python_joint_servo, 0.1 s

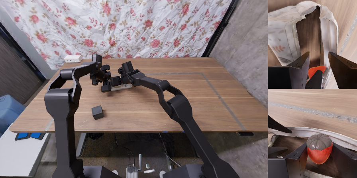R joints 32 152 126 -10 -6 12, 576 138 39, 62 52 -59, 49 -84 -23, 33. L joints 0 133 106 -33 15 -96, 562 204 42, 48 -27 -84, 88 10 47, 31. Camera 4 35 545, 69 0 -73, -1 -100 -1
right.servo_j([0.566, 2.658, 2.205, -0.178, -0.108, 0.207])
right.gripper.move(0.033)
left.servo_j([0.000, 2.323, 1.846, -0.575, 0.269, -1.669])
left.gripper.move(0.031)

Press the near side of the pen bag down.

right.servo_j([0.566, 2.656, 2.199, -0.172, -0.107, 0.209])
right.gripper.move(0.046)
